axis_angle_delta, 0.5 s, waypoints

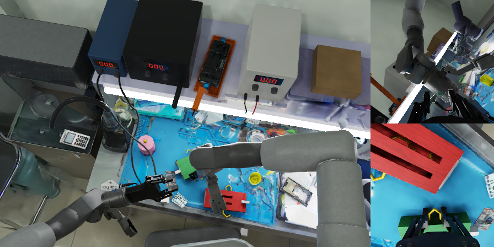R 356 -32 65, 3 4 -100, -32 95 3, 22. L 303 66 251, 13 -95 28, -54 -31 -78, 33. Camera 127 42 1163, 37 -3 -93, -8 -100 0

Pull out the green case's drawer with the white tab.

right position: -0.1 0.5 7.6; rotation: 0.79 -0.33 0.52 33.8; gripper: 0.0
left position: 0.0 0.0 0.0; gripper: 3.4
